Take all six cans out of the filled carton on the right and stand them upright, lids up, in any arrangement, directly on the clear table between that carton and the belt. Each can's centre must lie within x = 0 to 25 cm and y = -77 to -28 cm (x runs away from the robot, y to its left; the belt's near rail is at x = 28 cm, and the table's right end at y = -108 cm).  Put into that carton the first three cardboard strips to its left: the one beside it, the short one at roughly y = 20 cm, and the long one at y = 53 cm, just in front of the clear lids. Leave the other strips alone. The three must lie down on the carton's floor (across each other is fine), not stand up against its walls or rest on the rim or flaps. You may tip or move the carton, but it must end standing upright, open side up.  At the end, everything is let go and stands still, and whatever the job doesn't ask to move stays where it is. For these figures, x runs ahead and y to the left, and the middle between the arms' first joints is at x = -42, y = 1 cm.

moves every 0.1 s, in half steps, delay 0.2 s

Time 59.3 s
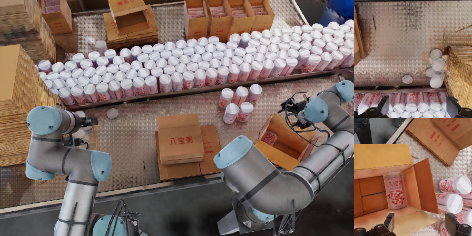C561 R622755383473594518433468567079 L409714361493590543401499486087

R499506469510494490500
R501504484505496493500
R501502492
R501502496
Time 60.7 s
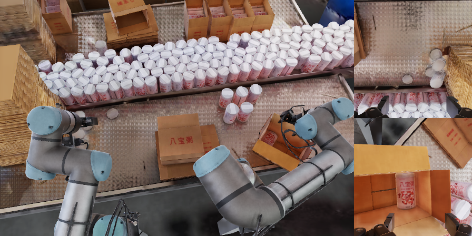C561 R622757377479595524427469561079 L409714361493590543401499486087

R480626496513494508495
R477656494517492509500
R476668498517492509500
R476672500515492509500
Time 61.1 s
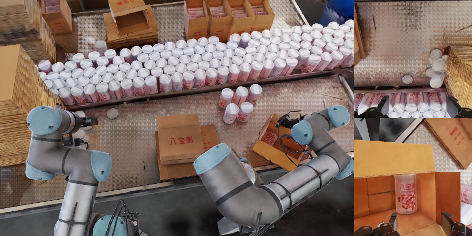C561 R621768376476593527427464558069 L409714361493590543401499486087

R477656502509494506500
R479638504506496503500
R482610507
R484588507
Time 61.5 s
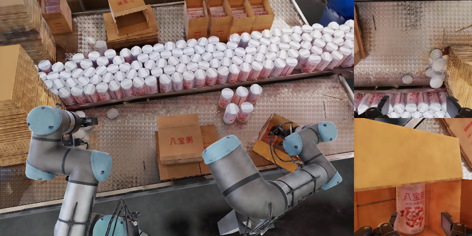C561 R618789376473591531427459554068 L409714361493590543401499486087

R486566508
R489552506
R493534505
R495522503
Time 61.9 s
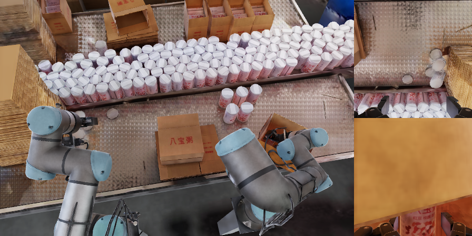C561 R617799377473591532426459554068 L409714361493590543401499486087

R495510503500500502460
R498504502500500502460
R498502502500500502460
hold
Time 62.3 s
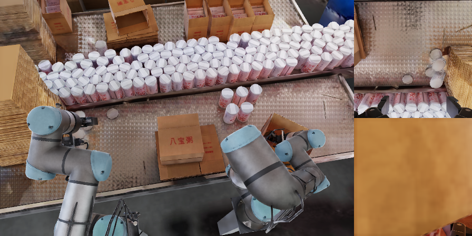C561 R616801377472591532426459554068 L409714361493590543401499486087

R500502500500500500460
R500500500500500500460
R500500500500500500460
R500484500
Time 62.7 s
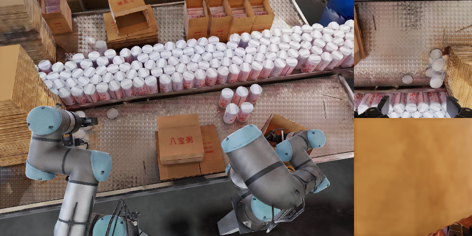C561 R616801378472591532427458554062 L409714361493590543401499486087

R500468498
R500432498
R502398500
R502358500
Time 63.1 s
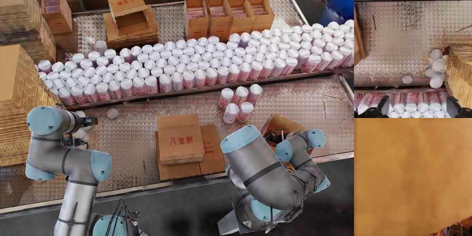C561 R616799377472591532427458554062 L409714361493590543401499486087

R502326500
R502302498
R500288498
R499282506495504505490
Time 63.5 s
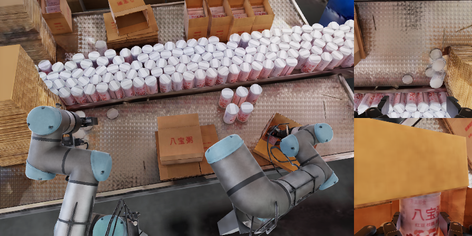C561 R616782378472591532427458554062 L409714361493590543401499486087

R497280518490506510490
R494320546475516528490
R494358570460524542490
R492410592450530554490
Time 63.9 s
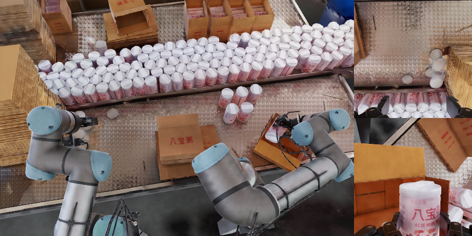C561 R617757379470590530429458556062 L409714361493590543401499486087

R493446606442534561490
R494472615438536564490
R493486619435536566490
R493494621435536566490
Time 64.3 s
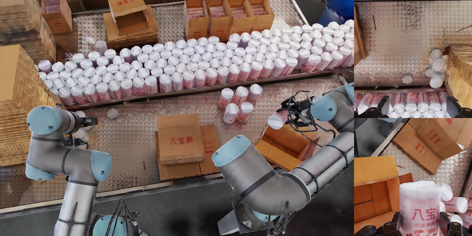C561 R616746390452586516447457573062 L409714361493590543401499486087

R493498621435538568490
R495508619435536568490
R495520617437534570490
R497554609440528575490
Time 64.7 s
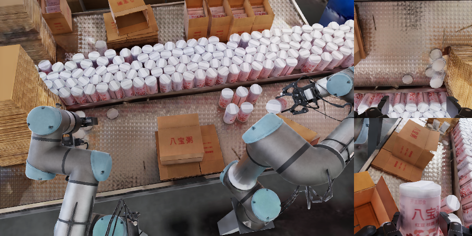C561 R615745404431572504471468590062 L409714361493590543401499486087

R498586603443524579490
R501628587449518580490
R503660576457512582490
R504680560464508577490
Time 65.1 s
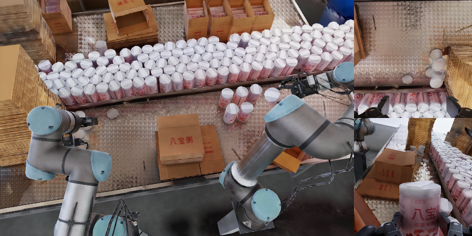C561 R615752417412547498489485598062 L409714361493590543401499486087

R502690547471504570490
R498680532481504551490
R494668521487502536490
R494640513492502521490
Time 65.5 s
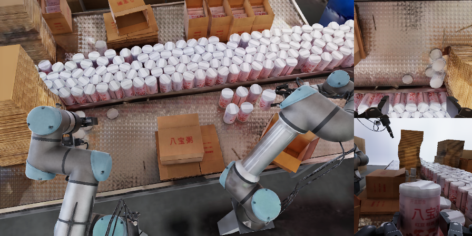C561 R615774424402517496495497600062 L409714361493590543401499486087

R493616507496500511490
R495588503
R496566501
R498544502
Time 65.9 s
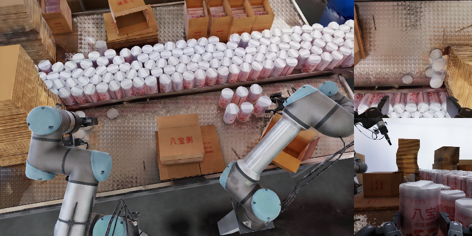C561 R615791425400509496496500600062 L409714361493590543401499486087

R498526502
R498514500
R500506500
hold
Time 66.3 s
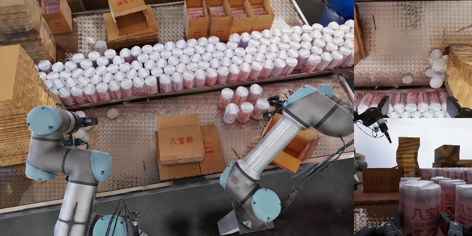C561 R615796425400508495495500600062 L409714361493590543401499486087

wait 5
R500502500 L492492488500498500500
R500504500 L484486477500496500500
R500504500500500500517 L468472454498492500500
R500504500500500500517 L454460437498488500500
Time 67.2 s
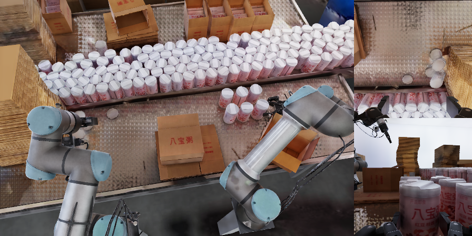C561 R614796425400508495495500600062 L408714360493590542401499486087

R512492502500500498517 L445450421496486497500
R524480502500500498517 L439446412496484497500
R542446502502498490517 L435442407496482497500
R557416502503494482500 L434440405496482497500
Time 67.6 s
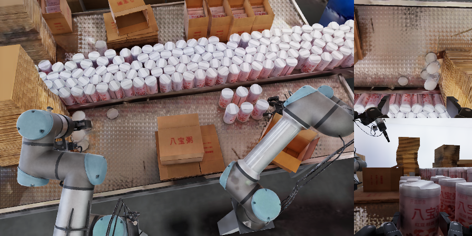C561 R615796425400508495495500600076 L403709352491591541402499481087

R547380500507486461500 L434440403496482499500
R533356500511478441500 L432440402496482499500
R513344498513470425500 L432440402498482500500
R497340495517466416500 L432440402498482500500
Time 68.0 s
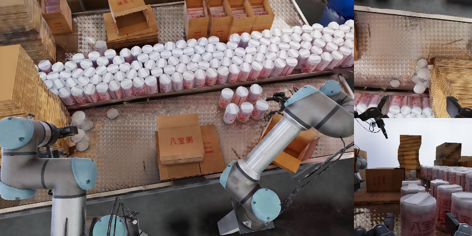C561 R621785426402518492492499600079 L395702341489592539404500473087

R477356482523458415500 L434440403498482498500
R461372469529450418500 L434440403496482497500
R439410444535440427460 L437444407496484497500
R422442425538432438460 L441446412496484497500
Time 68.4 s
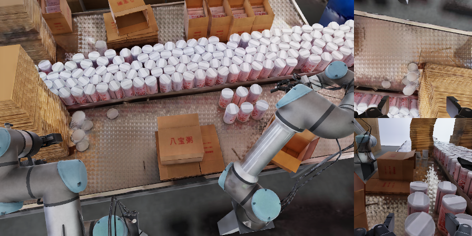C561 R620767424416551480475497597079 L387695329487592537406500466087

R405478404539424450460 L450456426498488500500
R394506390542418459490 L460464440498490500500
R387524380542412467460 L473476461498492500500
R382534375542410469463 L484484477
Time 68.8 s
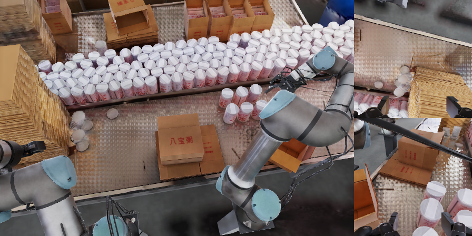C561 R610761415439573469447492585054 L380689319485593535408500461087

R381540373542408471477 L490492488
R381542373541408473478 L495496493
R381544373541408473484 L498498498
R381544373541408473495
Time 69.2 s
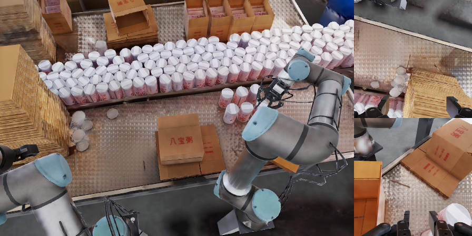C561 R595765400462585464419488557022 L378688317484593534409500459087

R384550376541408475500
R389556381543408475500
R412574393544408479500
R432592404544408483500
